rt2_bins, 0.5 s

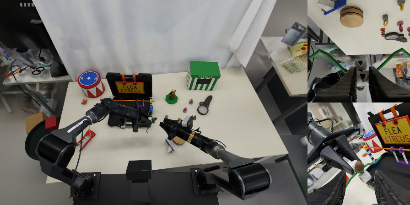R 229 -102 235, 57 82 -7, 69 -52 -50, 35. L 259 -21 221, -2 -82 -57, 100 -2 -1, 16. Camera -112 -33 950, 54 -3 -84, -5 -100 0

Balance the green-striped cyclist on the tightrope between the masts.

0 130 135 128 126 130 123 163 128 128 128 128 129 129 253
